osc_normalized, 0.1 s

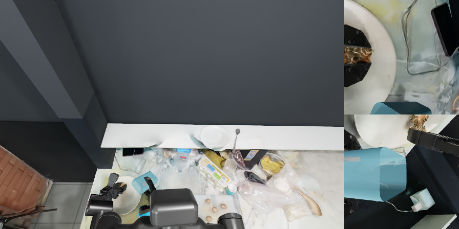R 375 173 77, 83 55 -12, 35 -35 87, 59. L 353 323 44, 55 -22 -81, -35 -94 1, 26. Camera -53 10 1303, 65 -2 -76, 0 -100 3

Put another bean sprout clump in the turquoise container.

[0.000, 0.000, 0.000, 0.000, 0.000, 0.000, 0.65, -0.077, -0.107, 0.113, -0.037, -0.049, -0.129, 1.00]
